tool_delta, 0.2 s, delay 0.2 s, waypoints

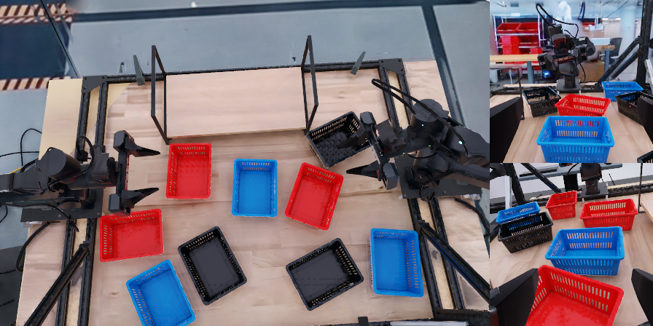R 232 795 310, -94 26 -20, -16 17 97, 65. L -209 754 266, 99 -9 4, 5 3 -100, 80. Camera 966, -1 94 35, 100 1 0

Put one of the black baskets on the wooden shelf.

R440541485499419452475
